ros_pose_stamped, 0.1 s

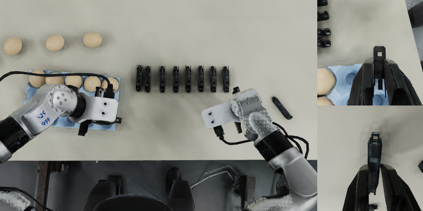R 276 -252 26, 2 -11 -99, 96 29 -1, 14. L 252 63 91, -11 -63 -77, -99 16 1, 13. Camera 152 -2 864, 17 -6 -98, 0 -100 6
right_pose: {position: {x: 0.2764, y: -0.2519, z: 0.0257}, orientation: {x: 0.593, y: 0.803, z: -0.039, w: 0.042}}
right_gripper: {position: 0.0140}
left_pose: {position: {x: 0.2515, y: 0.0635, z: 0.0915}, orientation: {x: 0.611, y: -0.715, z: 0.217, w: 0.262}}
left_gripper: {position: 0.0130}

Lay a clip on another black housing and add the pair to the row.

right_pose: {position: {x: 0.2724, y: -0.2110, z: 0.0267}, orientation: {x: 0.635, y: 0.771, z: -0.021, w: 0.025}}
right_gripper: {position: 0.0000}
left_pose: {position: {x: 0.2515, y: 0.0633, z: 0.0912}, orientation: {x: 0.610, y: -0.715, z: 0.217, w: 0.263}}
left_gripper: {position: 0.0000}
